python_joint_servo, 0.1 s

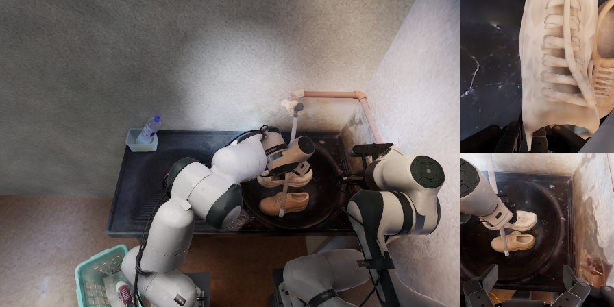R joints 7 -79 -24 -155 -23 103 -3, 265 -375 300, 42 -1 -91, 0 -100 0, 89. L joints -38 30 -10 -104 31 133 16, 492 -191 -14, 26 17 -95, -96 -7 -27, 13. Camera -132 36 1102, 55 -2 -84, -5 -100 -1
right.servo_j([0.125, -1.377, -0.411, -2.708, -0.399, 1.796, -0.056])
right.gripper.move(0.089)
left.servo_j([-0.672, 0.523, -0.168, -1.819, 0.549, 2.313, 0.275])
left.gripper.move(0.013)

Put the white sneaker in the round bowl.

right.servo_j([0.120, -1.374, -0.409, -2.705, -0.389, 1.794, -0.060])
left.servo_j([-0.715, 0.607, -0.121, -1.796, 0.653, 2.405, 0.208])
left.gripper.move(0.000)
